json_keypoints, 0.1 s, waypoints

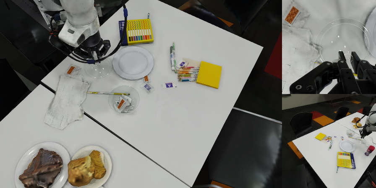R 462 -139 118, -2 0 -100, 57 82 -1, 17. Camera 900 -372 716, -30 35 -89, 75 66 0
{"arm": {"points": [465.1, -139.0, 238.1, 451.7, -153.9, 118.4, 472.7, -123.6, 117.9]}}

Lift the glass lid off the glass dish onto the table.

{"arm": {"points": [432.4, -133.6, 204.5, 426.6, -142.0, 84.6, 437.9, -125.5, 84.5]}}
